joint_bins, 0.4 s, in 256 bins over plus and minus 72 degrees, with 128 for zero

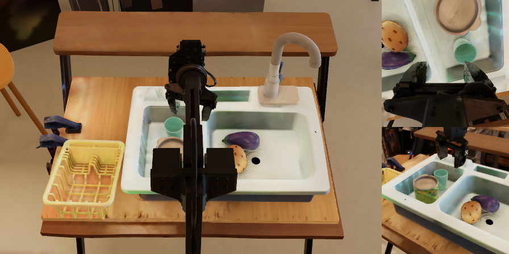R joints -1 9 0 0 78 17, 349 -10 142, 3 1 -100, 31 95 2, 51. Camera -229 -3 847, 60 -1 -80, -3 -100 -1

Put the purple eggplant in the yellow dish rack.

112 122 136 133 119 156 255
